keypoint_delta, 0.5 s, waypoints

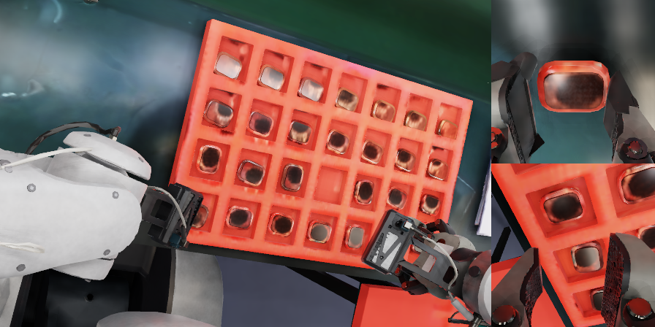R 476 593 -174, -8 99 9, 51 -4 86, 35. L 86 684 -90, 13 99 -8, -43 -1 -90, 36. Camera 709, 40 91 -9, 92 -40 0

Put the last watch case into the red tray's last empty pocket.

R554490487490499532507497507 L588461497511501518495499495
